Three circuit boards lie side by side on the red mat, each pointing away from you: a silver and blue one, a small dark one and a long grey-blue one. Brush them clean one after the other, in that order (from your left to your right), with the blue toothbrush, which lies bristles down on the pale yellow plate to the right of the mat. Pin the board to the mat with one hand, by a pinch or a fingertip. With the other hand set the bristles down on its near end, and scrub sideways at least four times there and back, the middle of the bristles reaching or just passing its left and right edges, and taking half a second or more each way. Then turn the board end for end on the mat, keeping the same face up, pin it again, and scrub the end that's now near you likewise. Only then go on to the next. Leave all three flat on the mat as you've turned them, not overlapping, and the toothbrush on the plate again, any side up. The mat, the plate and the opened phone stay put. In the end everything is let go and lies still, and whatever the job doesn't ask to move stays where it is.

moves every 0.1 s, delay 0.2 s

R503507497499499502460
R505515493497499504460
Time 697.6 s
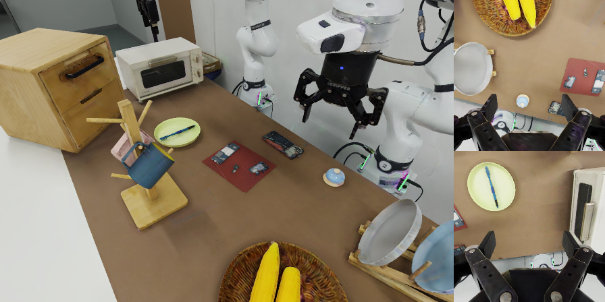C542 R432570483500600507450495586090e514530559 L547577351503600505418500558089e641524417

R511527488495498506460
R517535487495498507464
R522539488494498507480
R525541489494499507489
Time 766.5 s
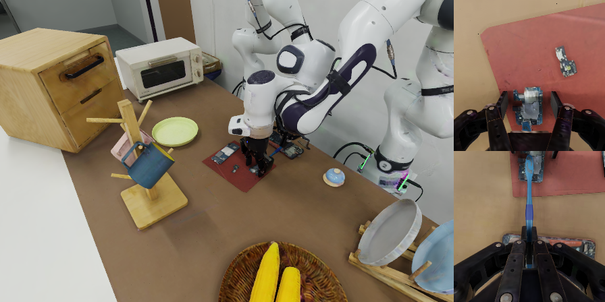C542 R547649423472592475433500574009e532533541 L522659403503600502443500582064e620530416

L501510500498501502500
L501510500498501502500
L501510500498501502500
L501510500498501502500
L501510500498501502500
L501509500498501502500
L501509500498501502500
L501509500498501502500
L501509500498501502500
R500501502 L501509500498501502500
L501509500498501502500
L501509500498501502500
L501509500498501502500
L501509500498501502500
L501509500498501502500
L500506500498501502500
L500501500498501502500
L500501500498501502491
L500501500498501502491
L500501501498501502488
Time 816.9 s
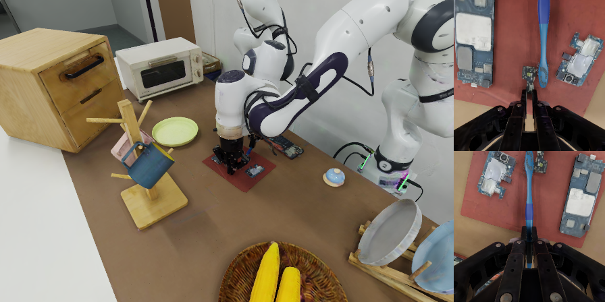C542 R520652427483596475412497547009e526532546 L501658400500600500586500449010e607538409

R498500500494531493492 L500503500
R499500500495523495492 L500503500
R500500500497513497492 L500503500
R501500499498506499492 L500503500
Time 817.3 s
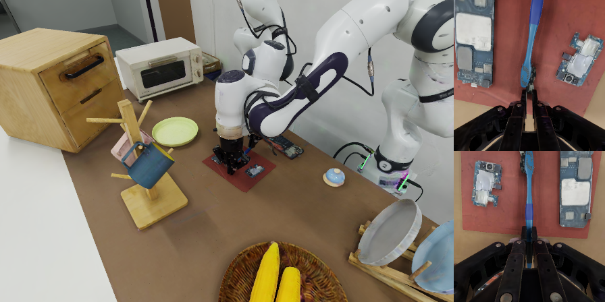C542 R519652427483596476428505569009e526532545 L501658400500600500586500449010e607538409

R500500500498503500492 L500503500
L500503500
L500503500
L500503500
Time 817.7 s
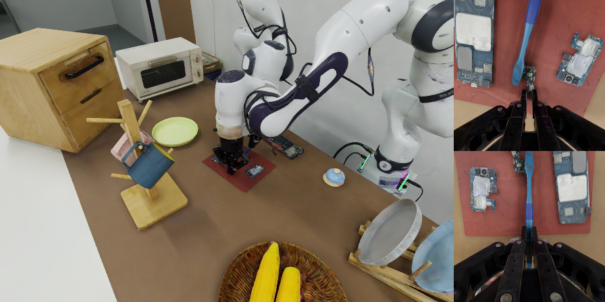C542 R519652427483596476432506573009e526532545 L501658400500600500586500449010e607538409

L500503500
L500503500
L500503500
L500503500
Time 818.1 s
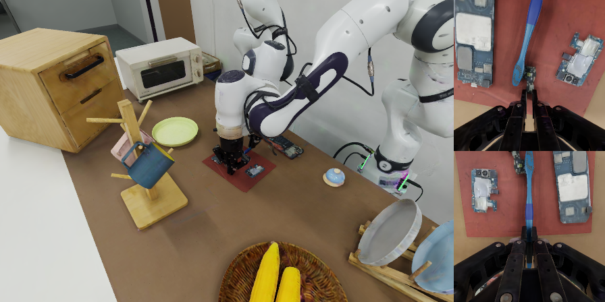C542 R520652426483595475432507573009e526532545 L501658400500600500586500449010e607538409

L500503500
L500503500
L500503500
L500503500
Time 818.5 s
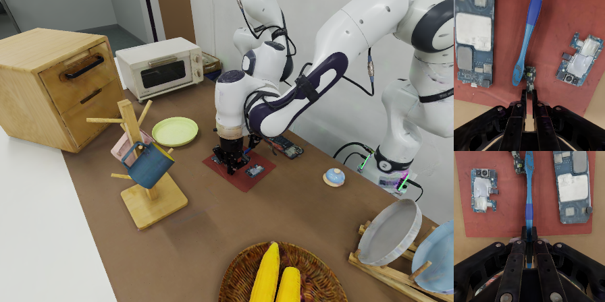C542 R520652426483595475432507573009e526532545 L501658400500600500586500449010e607538409

L500503500
L500503500
L500503500
L500503500
L500503500
L500503500
L500503500
R502494501 L500503500
R504487503 L500503500
R513486511 L500503500
R522488519 L500503500
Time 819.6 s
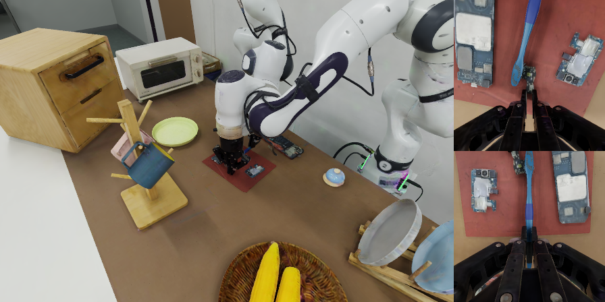C542 R519651426482595474432507573009e527531547 L501658400500600500586500449010e607538409

R532491529 L500495500
R537492535 L500487500
R536492535 L500480500
R528493530 L502479512
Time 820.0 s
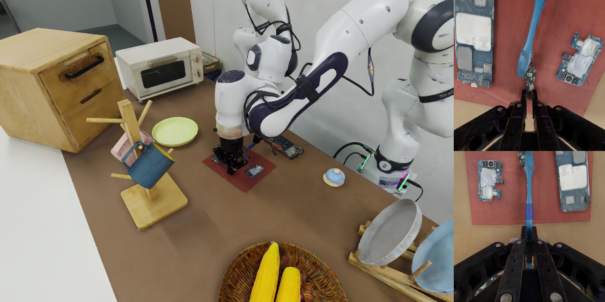C542 R525649430483595473432508572009e530530551 L501658400500600500586500449010e607537409

R520494523 L503479522
R513496517 L505481530
R510497512 L506483530
R507499508502500499492 L507485521500478500491
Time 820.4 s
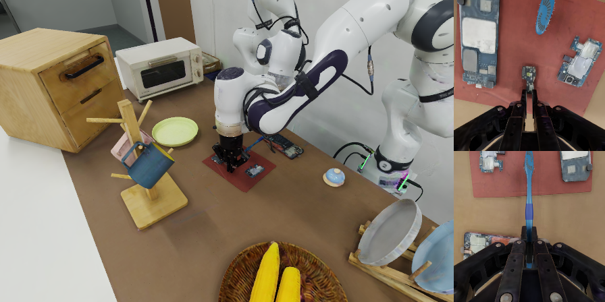C542 R533647438482595473431507572009e536527558 L501656403500600500586500449010e607537410

R506499505503499500492 L508487511500456500491
R505499503504498500492 L508489504500440500491
R505499502505497501492 L508489503500432501491
R505498501505495502492 L508489504501429501491
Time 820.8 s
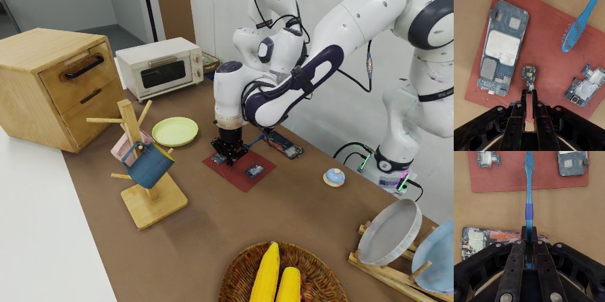C542 R534646440481595474431507572009e537527560 L501656408501600499598499480010e607537412

R504497500505494502492 L508488506501427501491
R504497498505494502492 L507488506502427502491
R503497498505494502492 L507488507502427502491
R503497497504495502492 L507488507502426502491
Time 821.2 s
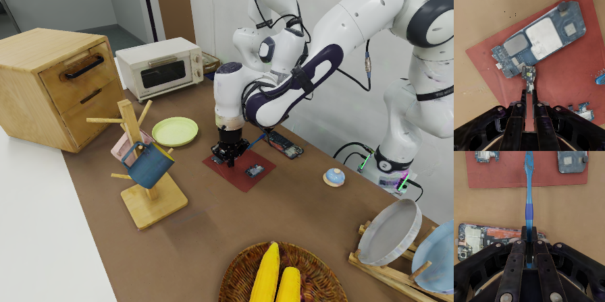C542 R535647441481595476430504571009e537527560 L501656407501600498590500543010e607537414

R503498497504496501492 L507489507502426502491
R503498497503497501492 L506489507502426502491
R503498497503497501492 L506489507502426502491
R503499496502498500492 L505489507502426503491
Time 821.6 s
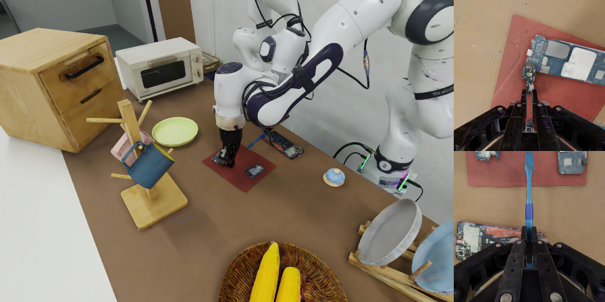C542 R535646441480595477428502570009e537527560 L501656407502600498527502596010e607537416

R502501496 L505489507502426503491
R501502497 L504489508502426503491
R500503498 L504489508502427503491
R500502499 L503493508502448503491
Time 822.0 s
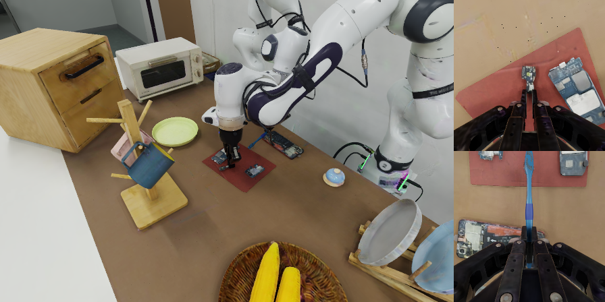C542 R535645441480595478427500568009e537527559 L502657407503600497461503592010e607537418

L503496508502470503491
L503497507503486503491
L501499507503493504491
L499500506503496504491
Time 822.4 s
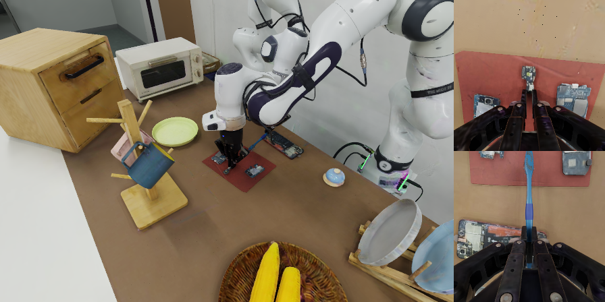C542 R535646440480596479427500568009e537527558 L503657407504600497421505561010e606537419

L498501507503498504491
L498502507503498504491
L498503507503498504491
L498505507503498504491
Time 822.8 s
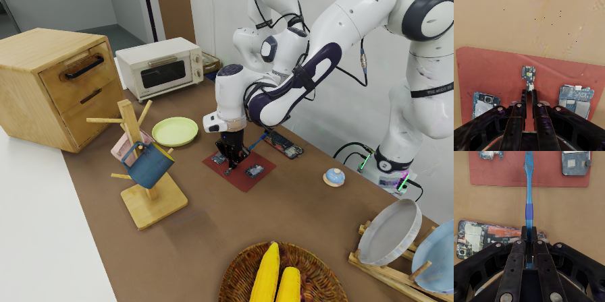C542 R535646440480596478427500568009e537527558 L503658407503600497420505560010e607537419

L498505507503499504491
L498505507503499504491
L498505507503499504491
L498505507503499504491
L498505507503499504491
L498505507503499504491
L498505507503499504491
L498505507503499504491
L498505507503499504491
L498503507503499504514
L498501507503499504500
L498499507503499504508
L497498509503499504500
R494502494 L495492510503499504500
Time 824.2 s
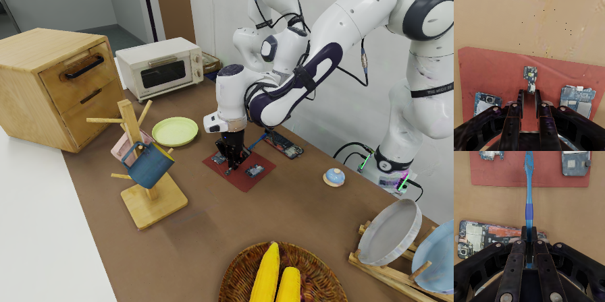C542 R535646440480596478427500568009e537527559 L504658407504600497420505559021e607536419

R489503487 L497486508503499503500
R481504475 L496483505503500503523
R476505463 L494480502503500503523
R480507466 L494480502503500503521
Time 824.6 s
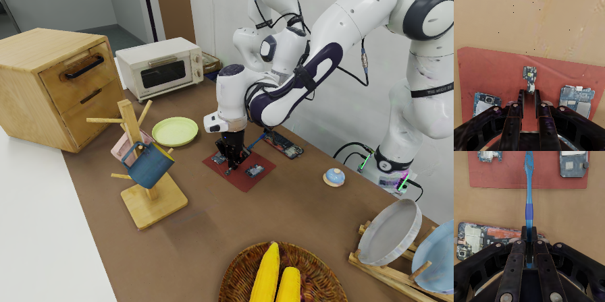C542 R533645439480596478427500569009e536528557 L503658407503600497420504559019e607536419

R483509470 L489482492504501503508
R487510475502500500492 L484484482504502502500
R488508479 L482490477504503501500
R488507481 L480496477504504501500
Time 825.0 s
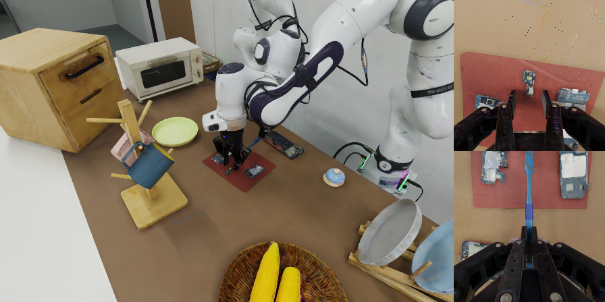C542 R528646432481596478427502569009e532529552 L501656404501600497419503559040e606537418

R485507480 L483501487504503501500
R482508480 L486502496504503501500
R482509480 L489499502504503501500
R485509483 L490495505504502502500
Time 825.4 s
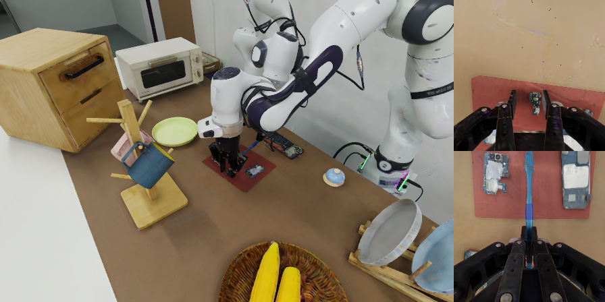C542 R525646428481596478428501569009e529530549 L498657397502600496420504560040e604538417

R487508485 L492493505504502502500
R488508486 L493493505504502502500
R488507487 L493494505504502502500
R488507487 L493494505504501502500
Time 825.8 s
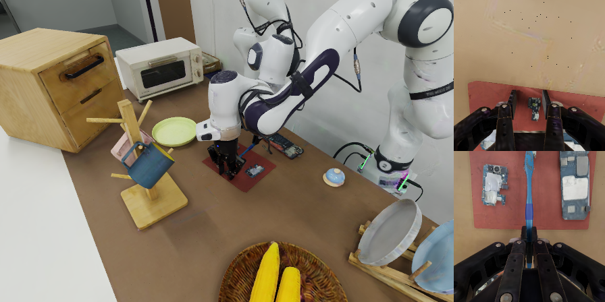C542 R522647425481596478428502569009e527532546 L498658397502600496421504561040e603540416

R489507488 L493494505504501502500
R489507489 L493494505504501502500
R489508489 L493494505504501502500
R491507490 L493494505504501502500
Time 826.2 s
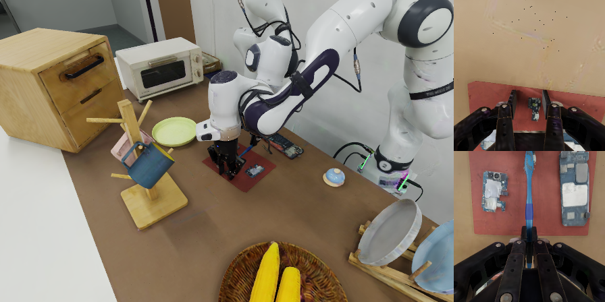C542 R520647424481596478428502569009e526532545 L498658397502600496421504561040e602540416

R493507492 L494495504504501502500
R494506493 L496495502502501501500
R494506494 L498496501
R494506494 L500498501
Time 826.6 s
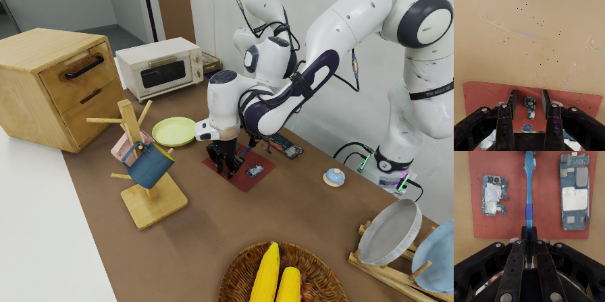C542 R519648423481596478428502569009e525533544 L496657398501600499421501561040e602540416

R494506494 L501499502
R496506494 L502500502
R498504495 L502500501
R501503497 L502500501
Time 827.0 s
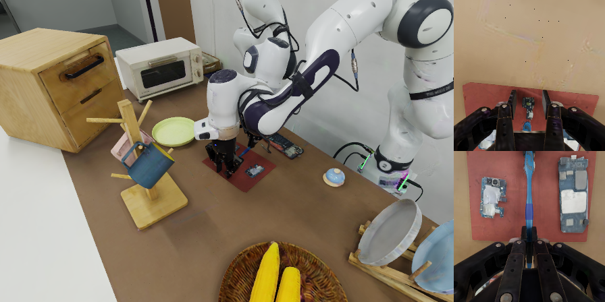C542 R518649422480596479427500568009e524533543 L496657398500600500421500562040e602540416

R502500499
R502499500
R501498501
R500498502
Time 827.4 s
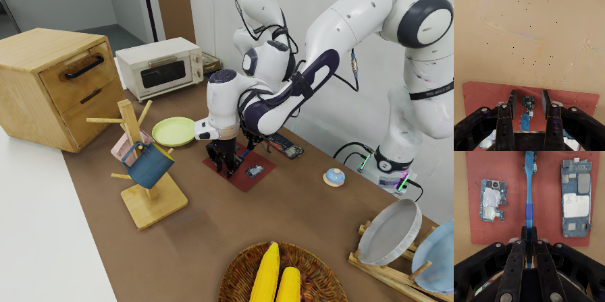C542 R518650421480596479427500568009e524534541 L496657398501600500421501562040e602540416

R499499502
R499499502
R499499502
R500499502
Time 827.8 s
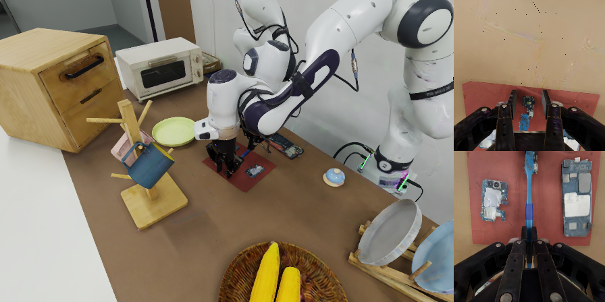C542 R518650421480596479427500569009e524534541 L496657398501600500421501562040e602540416

R500499502
R500499502
R500499502
R500499502
R500499502
R500500502
R500500502
R500500502
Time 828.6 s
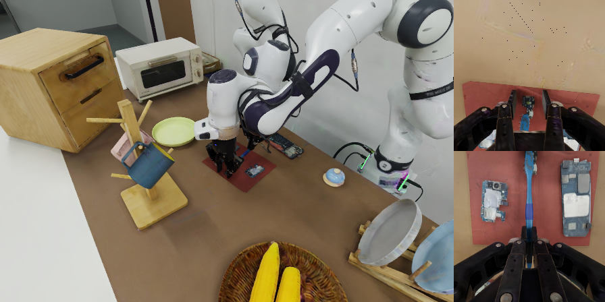C542 R518649421480596479427500569009e524534541 L496657398501600500421501562040e602540416

hold
hold
hold
hold
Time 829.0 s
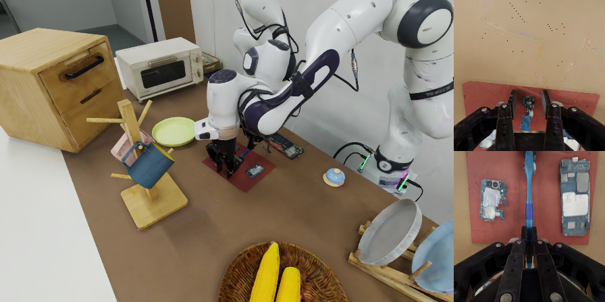C542 R518649421480596479427500569009e524534542 L496657398501600500421501562040e602540416

hold
L501502500
L501506500
L501509500
L500512500
L499513500500500501494
L497513499500500501494
L496513499500500502490
L497514498
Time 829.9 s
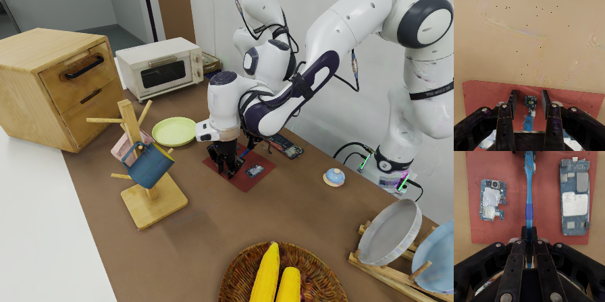C542 R518649421480596479427500569009e524534542 L497658398501600500422501562034e602540416

L497514498500500501492
L498515497
L498515497500500501492
L498516497500500501495
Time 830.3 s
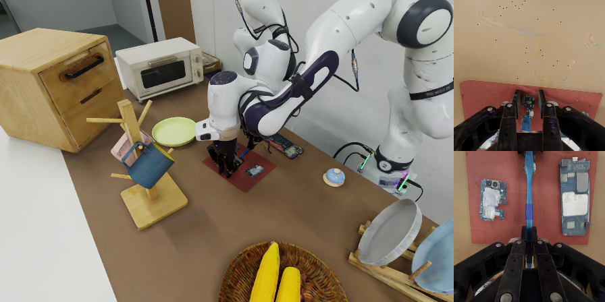C542 R518649421480596479427500569009e524534542 L496658399501600500422501562028e602540416

L498516497500500501491
L498515498
L498515498500500501479
L497515498500500501482
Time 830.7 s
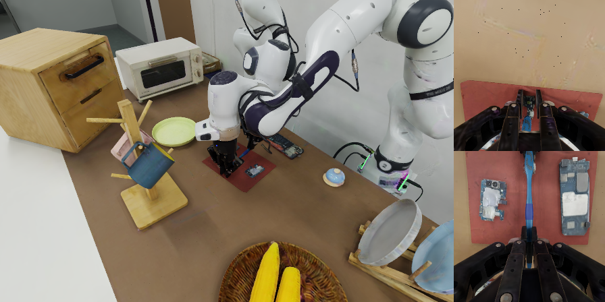C542 R518649421480596479427500569009e524534542 L497658398501600500421501562018e602540416

L497515498500500501482
L497514498500500501482
L497514498
L497514498
L500500500
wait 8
